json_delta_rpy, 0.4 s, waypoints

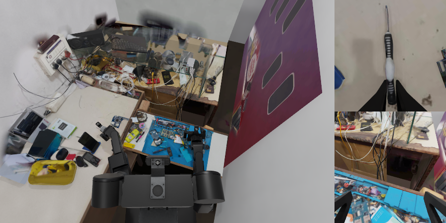R 435 -235 140, 92 0 -40, 0 -100 1, 99. L 445 392 23, 25 33 -91, 80 -60 0, 13. Camera -86 -17 1314, 49 -3 -87, -2 -100 2

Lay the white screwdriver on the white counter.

{"right": {"position": {"x": -1.0, "y": 1.2, "z": -2.0}}, "left": {"position": {"x": 0.1, "y": -0.2, "z": 0.1}, "rotation": {"roll": 0.0, "pitch": -0.1, "yaw": 0.0}, "grip": 0.23}}
